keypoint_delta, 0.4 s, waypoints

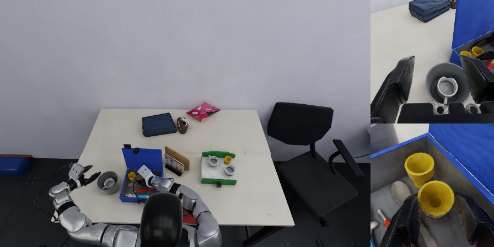R -230 966 446, -71 54 45, 54 1 84, 44. L -425 827 417, 49 37 79, 85 0 -53, 57. Camera 1008, 1 75 66, 100 -1 0

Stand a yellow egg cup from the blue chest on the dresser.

R500501500510502514488501482 L500500500496500502504500498
